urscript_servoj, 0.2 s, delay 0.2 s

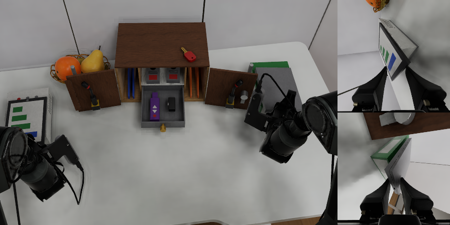R joints 10 112 -30 48 -54 -99, 382 -356 69, 75 -45 -48, 41 -25 87, 24. L joints -12 116 -28 -47 -57 95, 372 347 59, 75 44 -49, -42 -26 -87, 45. Camera -125 36 869, 56 -8 -83, -14 -99 0
servoj([0.1813, 1.9591, -0.5239, 0.8329, -0.9468, -1.7356]) # right
rq_move(193) # right
servoj([-0.2038, 2.0326, -0.4918, -0.8256, -1.0021, 1.6624]) # left
rq_move(140) # left

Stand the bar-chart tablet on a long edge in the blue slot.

servoj([0.2181, 1.7800, -0.5064, 0.8983, -1.0343, -1.8362]) # right
rq_move(255) # right
servoj([-0.1887, 2.0422, -0.5006, -0.8104, -0.9881, 1.6672]) # left
